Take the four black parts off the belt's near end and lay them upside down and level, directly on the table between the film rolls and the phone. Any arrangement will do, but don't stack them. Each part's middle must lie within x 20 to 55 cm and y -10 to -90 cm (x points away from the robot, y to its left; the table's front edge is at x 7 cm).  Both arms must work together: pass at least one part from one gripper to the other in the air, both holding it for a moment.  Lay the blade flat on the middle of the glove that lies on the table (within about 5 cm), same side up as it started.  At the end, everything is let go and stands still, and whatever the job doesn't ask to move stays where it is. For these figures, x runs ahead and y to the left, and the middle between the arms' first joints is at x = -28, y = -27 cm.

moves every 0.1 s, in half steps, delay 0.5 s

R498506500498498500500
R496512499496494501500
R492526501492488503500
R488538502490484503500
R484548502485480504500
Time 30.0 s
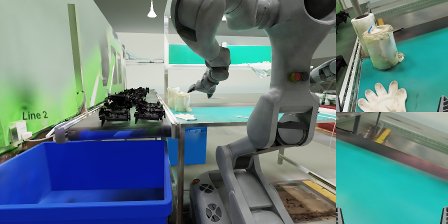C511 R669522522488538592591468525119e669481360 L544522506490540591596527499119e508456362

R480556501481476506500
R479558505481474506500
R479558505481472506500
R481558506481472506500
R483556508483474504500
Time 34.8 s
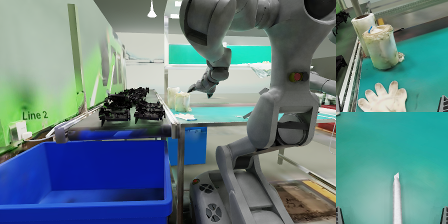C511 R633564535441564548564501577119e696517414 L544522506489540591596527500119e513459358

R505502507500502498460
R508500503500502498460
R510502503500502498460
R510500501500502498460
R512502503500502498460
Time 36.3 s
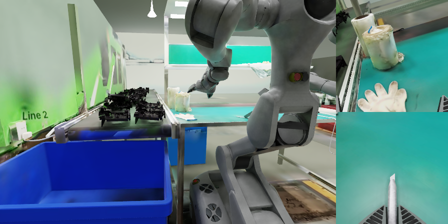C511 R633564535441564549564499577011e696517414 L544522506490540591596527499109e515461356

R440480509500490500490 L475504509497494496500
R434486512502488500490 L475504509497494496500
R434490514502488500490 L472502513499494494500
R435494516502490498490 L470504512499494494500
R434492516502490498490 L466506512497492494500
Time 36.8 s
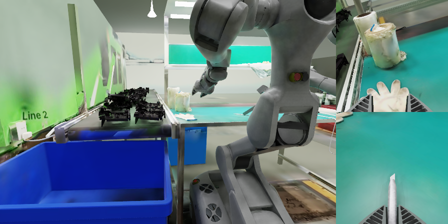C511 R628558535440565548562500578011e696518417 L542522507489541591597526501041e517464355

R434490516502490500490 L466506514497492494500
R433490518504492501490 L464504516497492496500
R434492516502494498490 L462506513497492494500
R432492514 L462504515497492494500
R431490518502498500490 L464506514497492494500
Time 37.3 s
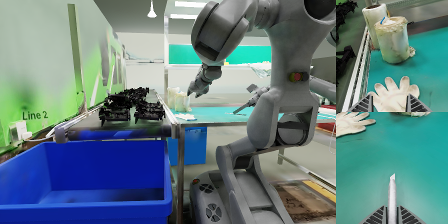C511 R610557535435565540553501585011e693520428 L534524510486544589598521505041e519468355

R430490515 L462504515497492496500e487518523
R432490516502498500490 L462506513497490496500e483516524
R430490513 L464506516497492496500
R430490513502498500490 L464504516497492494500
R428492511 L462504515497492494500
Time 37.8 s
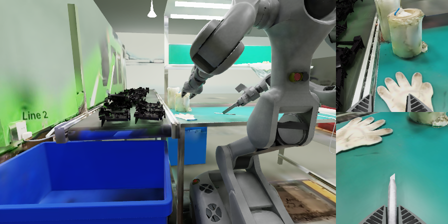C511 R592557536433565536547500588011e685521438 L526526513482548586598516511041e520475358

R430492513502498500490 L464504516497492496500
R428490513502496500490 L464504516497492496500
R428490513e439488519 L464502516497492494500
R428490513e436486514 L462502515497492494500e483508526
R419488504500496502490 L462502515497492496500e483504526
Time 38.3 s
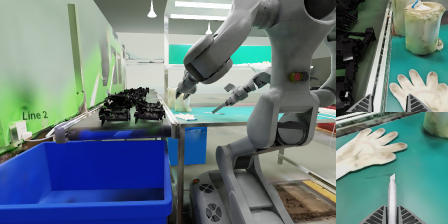C511 R576556537432565535545500589011e675521444 L517528516479552583598512517041e518479363

R424488511502496500490 L462504513497494496500
R426488513502496500490 L464504516497494496500
R424488511 L464506514497492496500
R424488509502496502490e442476511 L466502514499492496500
R453488506 L481500510
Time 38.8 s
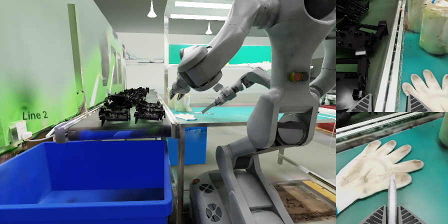C511 R556556538431565533544500590011e660519448 L507530519476557579597507524041e515485370

R457492503 L483500508499496496500
R457496507 L483502506497496496500
R461494507 L481500508e484490512
R469500506504498501490 L485500508500498498500e485486508
R475508505 L487502504498496498500
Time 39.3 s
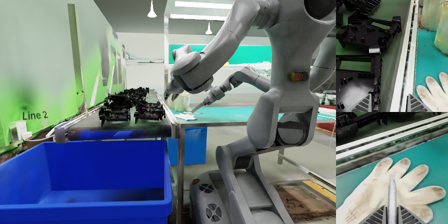C511 R539556540430565531541500591011e647514452 L498532522474560576595504530041e512487376

R479510503 L490502503
R488508502e502496514 L491500505
R494506503e508500517 L494500503500500498500
R501508508 L496500501
R498506504 L496500501500498498500
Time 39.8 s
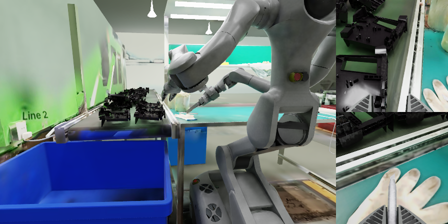C511 R531557540430564531540500592011e642511453 L494533524473562574595503533041e509486379

R496504501 L496500501
R496506499 L498500502e491490505
R498508500 L498502502e489488505
R498504500e507500511
Re507500511
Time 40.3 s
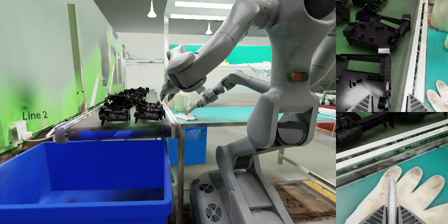C511 R529560541430564531540499592011e642511454 L492533524473562573594502534041e508486380

hold
hold
hold
hold
hold
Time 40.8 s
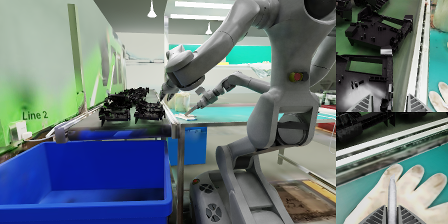C511 R529562540430564531540500592011e643511454 L491533525472562573594502534041e507485381

hold
hold
R500500500500500500529 L498504504
R500500500500500500529 L497508510498498500500
R500500500500500500522 L489514521
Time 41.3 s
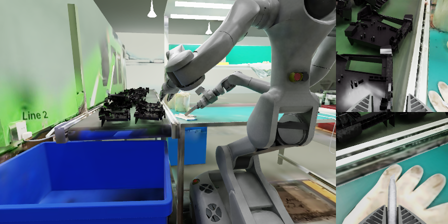C511 R529561541430564531540499592011e643511455 L492533525472563573594501534041e507485381

R500500498498498500505 L486516530
R500498498 L481522538501498504500
R500498498 L479524540
R502492496 L479520540
R504486497e511502509 L481518536
R506480497e513502512 L484510530
R510476503 L485506524
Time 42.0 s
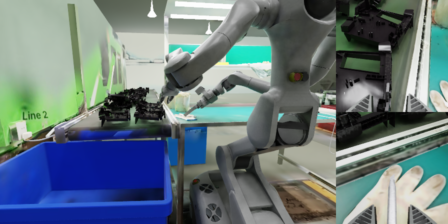C511 R529561541430564531540499592039e643511455 L491538529472564572594501535041e506485385

R510470503 L488502517500500502460
R510468501502498502500 L491500511500500502460
R512464503 L495498507500500502481
R515462506502496502500 L498498504500500502488
R515460512501496504500 L496496501502500502488
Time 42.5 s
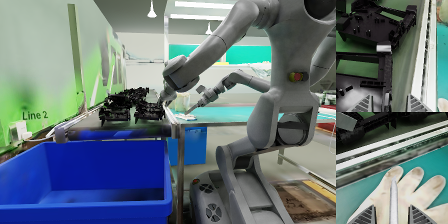C511 R530559540430564530539500592039e645511457 L488545536472564572594502535041e504487392

R518460516501496506500 L496496501502498502488
R518460518501494506500 L498490502
R517462522503492506500 L498484502
R517460526505492509500 L500472502500500498490
R517458526505492509500 L502462502
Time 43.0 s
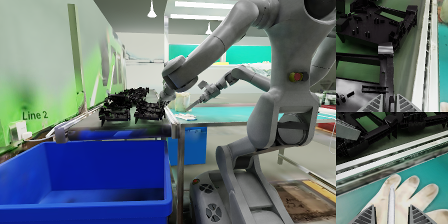C511 R532550540428563529537499593039e648512459 L487546538472564572594502535013e503487394

R517460524503492508500 L507452505503502494490
R517458526503492508500 L515448506506504487490
R517460526505492509500 L523450507507504479490
R517462526505492509500 L531458508507504473490
R519464525503492508500 L533462508508504467490
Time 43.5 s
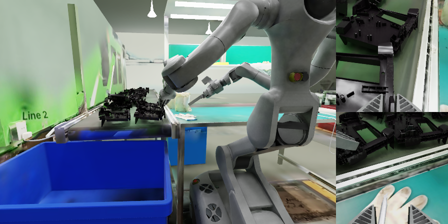C511 R536542544423558526531500595039e653512464 L487542538471564571593502536013e503487394

R519462527503492508500 L535466508508506465490
R517462526503490508500 L535466508509506463490e495488493
R517462524503490508500 L537466507509504463490e495486493
R519462527503492508500 L533468506508504465490
R519462527505492509500 L533470506509504463490
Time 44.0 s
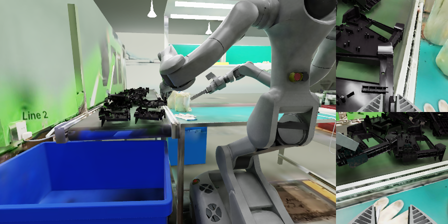C511 R540533549417551521524499597039e659510470 L492530539486564575593483533013e502486394

R519462525505492509500 L533468506509504463490
R519462525503492508500 L535464508511504463490
R517462524503492508500 L537464509511506463490e496492498
R517462526503492508500 L537464509511506463490e494488499
R519462525503492508500 L533470506507504463490
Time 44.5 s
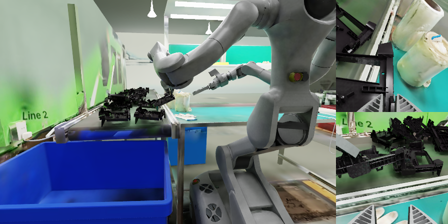C511 R544524554412545515516499599039e663507476 L503521541511558580583450525013e502484393

R519460527505492509500 L533470506507504463490
R517460524505492509500 L533466508509504463490
R519460525503492508500 L537464509511504463490
R519458525503492508500 L537464507511506463490
R519458525505492509500 L537462507511506463490e501506508
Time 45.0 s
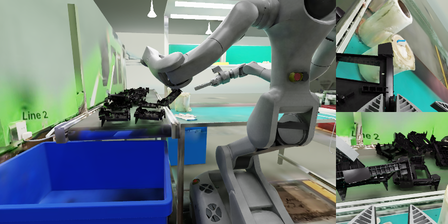C511 R548516559408538509509497600039e665504481 L513512543533543584562423516013e502484393

R515460522505492509500 L535462508511504463490e501506508
R515464522503492506500e514470532 L533466508509504463490
R514464518503494506500e516470530 L533468506509504463490
R517468524503496504500 L531462508511504463490
R510474515501496504500 L528468505508504469490
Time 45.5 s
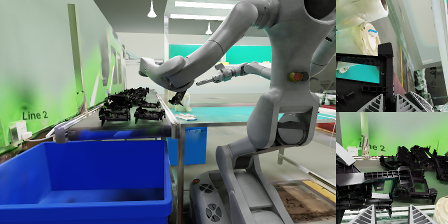C511 R552508565405531503502495600039e666499487 L523503545548523585533406507013e503487396

R505476507 L524472505507504477490
R503480504502496502500 L516478504506502485490
R503486504e517486512 L512484502503502488490
R502490502e517492508 L506490501503502494490e496496501
R509494511 L502494500e494494499
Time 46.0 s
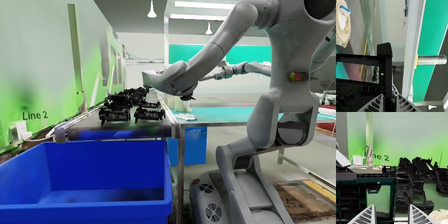C511 R555500569403526499497493600039e667493493 L531495546555499583501400499013e504491399

R503494504
R503494504 L500504500
R501494504 L500504500
R502494502 L500504500
R502496502
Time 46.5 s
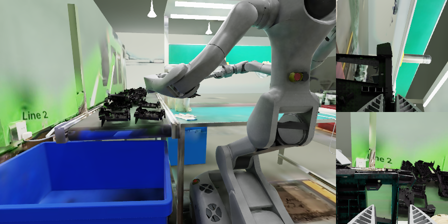C511 R556498569403525496494493600039e669490496 L534491547556490582490401495013e505493400

hold
hold
hold
hold
R494502499500500502500
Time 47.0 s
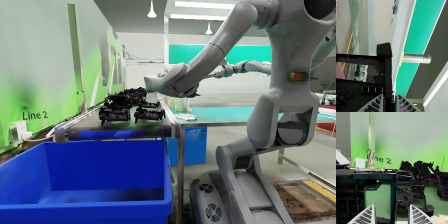C511 R556498570403525497495493600039e669490496 L534491547556490582490401495013e505493400

R488506500498498502500
R474512499496496503500
R460514495495494505500
R446518493493492505500
R437518492493492505500e434452516
R435512490496494503500e438454510
R444504499
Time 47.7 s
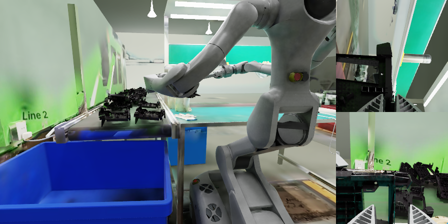C511 R555498571403523496495493600039e666488496 L534491547556490582490401495013e505493400

R454500498
R461500493
R474502495500500500461
R484504496500500500461 Le494490497
R494504497500498498482 Le494490497
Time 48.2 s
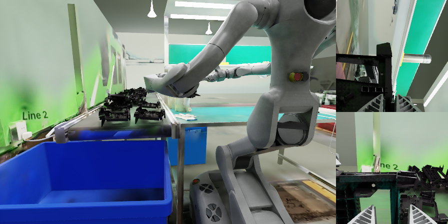C511 R542503569402519490490498599039e653480499 L534491547556490582490401495012e505492400

R495502493500498498485
R497502494502498500485
R497502494502498500485
R497504494
R497504494
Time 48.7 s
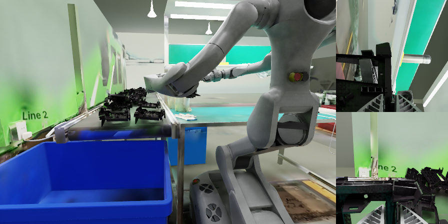C511 R535503570402518491491498600016e644473498 L534492547556490582490401495012e505492400

R499502496
R499502494
R499502496
R499500496
R499500496e504506501 L502498500500500498531
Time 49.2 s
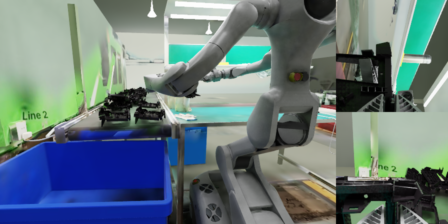C511 R535503570402518491491497600015e643472498 L534492547556490582490401495012e504491400

R499500496e506506501 L502498500500500498531
L497498496500500500523
R503498506 L493498491
R505496511 L487500478
R506498513 L482502469
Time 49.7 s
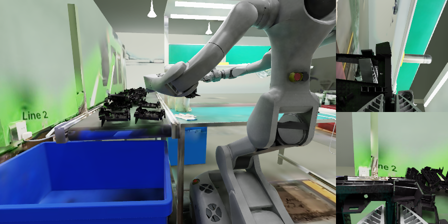C511 R535503569402519491490497599015e642472498 L534492547556491582490401495016e504491400

R514500516501500496490 L473508458500500502500
R520504517501498492490 L470510450499502506500
R530518518504498484490 L471522446496504514500e481456471
R536528515505498478490 L471526446494506519500e475444473
R543534509507500473490 L473534444493508527500
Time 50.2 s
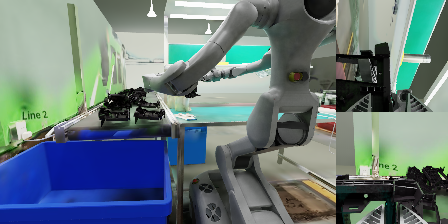C511 R535503569402519491490497599015e643472499 L532492544556491582490401495041e504490398

R544538504510502467490 L475534446492508533500
R541534497513504463490e637576517 L476530449492508535500e483442478
R544536489515502458490e684608525 L476534449491510537500e481438477
R560532508520504452490e728612547 L481538445489510537500
R568526517527504449490e752590566 L479534445492510535500
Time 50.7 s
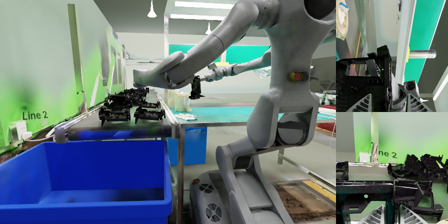C511 R542507573405531491489496599015e643468500 L524495532559498581502400497041e501482392

R564520516527504449490e766566582 L479536445492510535500
R544514504521506462490e778554596 L478528449494510535500e495452473
R545530494518506466490e791558603 L480530447491510537500e496442469
R543530493520508468490e798558612 L478536447489510537500
R543530491522510469490e803558621 L476536447490510535500
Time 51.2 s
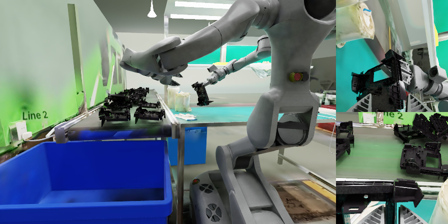C511 R552521570419558491485494599015e632464495 L516502519560523576534406502041e498471386

R546532490524508469490e804548629 L479532445492510535500
R546532490526506471490e805538641 L479534445492510535500
R546532490528508467490e802530649 L479534445492508535500e513454459
R544532487531510462490e792522650 L477534445492508535500e515446458
R542532485534512454490e781518652 L475540440490508535500
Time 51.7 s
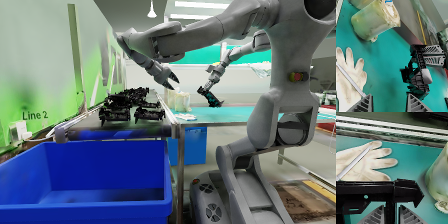C511 R565529571447585497480491597015e626459491 L509509507554547570564423503041e498462379

R536530486539514450490e771518651 L475536442490508535500
R528524487543514447490e765534652 L475530446492510535500e523450459
R525528493547512445490e763568650 L474530448494510535500e526446457
R518526504553508446490e756600645 L477536445492508535500
R503510523556504453490e754626643 L487520462493504521500
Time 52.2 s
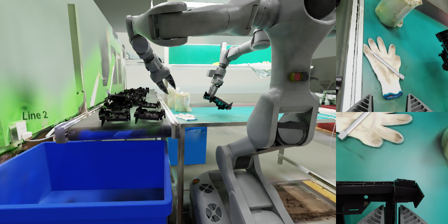C511 R578539570468595498473492596015e623454489 L502516494539567563586448502041e502452370

R491506541562502459490e745656636 L485514472496502518500
R481502558565502466490e732682626 L477516471495504522500
R475500571566504472490e717706614 L481514471496504520500
R471492583565506478490e699720602 L488510480498502512500
R471490589565508482490e681730587 L490508485499502510500
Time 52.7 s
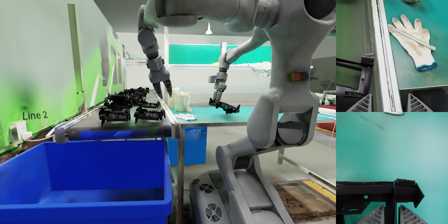C511 R588549561483598493474503597015e623437491 L496523482521580556597476497041e507444361

R470488593562512488490e658734570 L490508485499502510500
R472488591560514491490e636732555 L492508485497502510500e509510489
R478488582553516493490e614726539 L494506487497502508500e509514493
R485492569547516494490e592712524 L497504492499502506500
R494496550541516493490e569694511 L497504494
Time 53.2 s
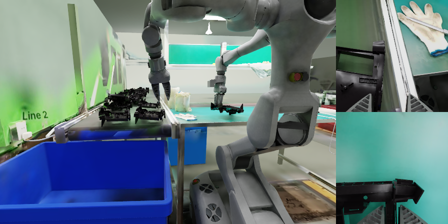C511 R590554556494600494469504595015e633430498 L492526476511584553599490495041e511442357

R498504528531514492490e550670500 L497502496499500504500
R500512500523508491490e531644492 L495504491499500506500
R501510496521506491490e528634489 L491504491499500506500
R501510496521506491490e528632489 L495502495
R501508496521506491490e528632489 L496502498
